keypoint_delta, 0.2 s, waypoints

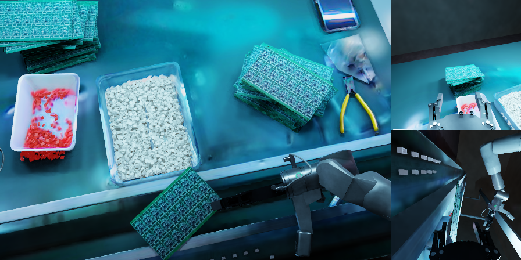R 49 892 166, -96 17 -23, -14 -98 -15, 56. L -411 697 339, 6 24 97, 100 3 -7, 70. Camera 982, 0 94 35, 100 0 0

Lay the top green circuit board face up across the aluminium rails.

R524500505501504500499495499
